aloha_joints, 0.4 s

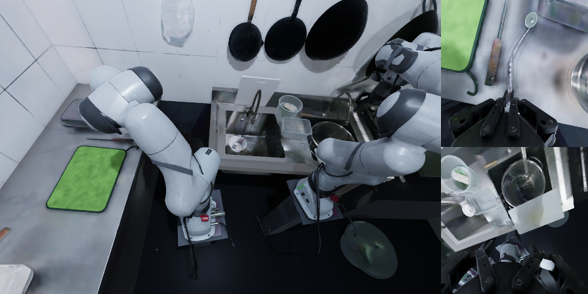R joints -42 -32 0 -139 -2 97 -8, 242 -538 667, -14 10 -98, -58 -82 0, 85. L joints 55 32 -23 -121 46 150 -95, 499 618 345, 1 19 -98, 100 -1 1, 11. Camera -259 311 1274, 53 -16 -83, -17 -98 8
[0.960, 0.564, -0.406, -2.110, 0.798, 2.620, -1.658, 0.12, -0.735, -0.552, -0.005, -2.427, -0.027, 1.700, -0.136, 0.96]

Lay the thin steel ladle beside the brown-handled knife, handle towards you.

[0.944, 0.568, -0.388, -2.106, 0.815, 2.622, -1.670, 0.05, -0.735, -0.552, -0.005, -2.427, -0.027, 1.700, -0.136, 0.96]
